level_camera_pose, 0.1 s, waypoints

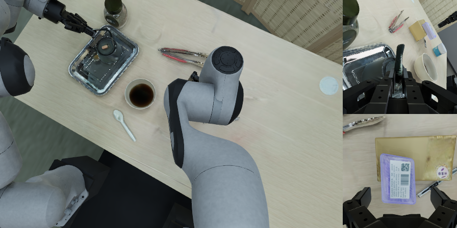R 123 859 181, 0 100 -1, 85 -1 -53, 85. L -300 893 417, 83 41 -38, 6 -74 -66, 10. Camera 1001, 0 99 12, 100 0 0
R531715295500600499585499447085 L425723354583541462506426434010

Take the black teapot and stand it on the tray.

R531715295499600500584500446085 L425723354584541463506426432000
